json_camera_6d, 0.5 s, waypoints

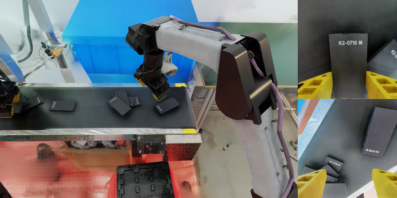R 7 -32 656, -4 55 83, 66 63 -40, 64. L -492 30 667, -14 54 83, -5 -84 53, 43. Camera 577, 3 -62 -78
{"right": {"position": [0.007, -0.032, 0.656], "rotation": [0.746, -0.539, 0.391, 0.665, 0.634, -0.395], "gripper": 0.064}, "left": {"position": [-0.492, 0.030, 0.667], "rotation": [-0.989, -0.031, -0.144, -0.051, -0.844, 0.534], "gripper": 0.043}}

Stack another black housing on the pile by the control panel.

{"right": {"position": [-0.005, -0.034, 0.649], "rotation": [0.027, -0.829, 0.558, 0.998, 0.049, 0.025], "gripper": 0.064}, "left": {"position": [-0.492, 0.030, 0.666], "rotation": [-0.989, -0.030, -0.143, -0.052, -0.844, 0.533], "gripper": 0.034}}
